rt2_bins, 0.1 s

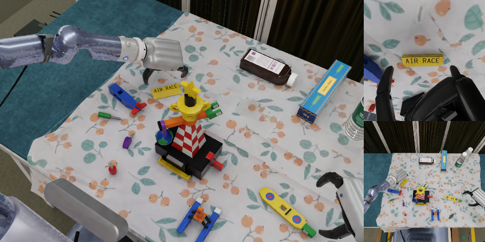R 372 -316 170, -10 64 -76, 84 46 29, 76, tips -36 48 130, -36 140 138, -33 84 80, -50 84 71, -68 90 65. L 559 171 43, -16 -19 -97, 75 -66 0, 92, tips 46 36 129, 49 143 139, 39 83 80, 54 84 68, 70 91 59. Camera 9 -247 822, 48 32 -82, 55 -83 0

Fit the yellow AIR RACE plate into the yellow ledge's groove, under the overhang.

0 129 128 128 128 128 128 41 128 128 128 128 128 128 128 128 128 128 128 128 128 128 128 128 127 123 128 128 128 0 128 128 128 128 128 128 128 128 128 128 128 128 128 128 128
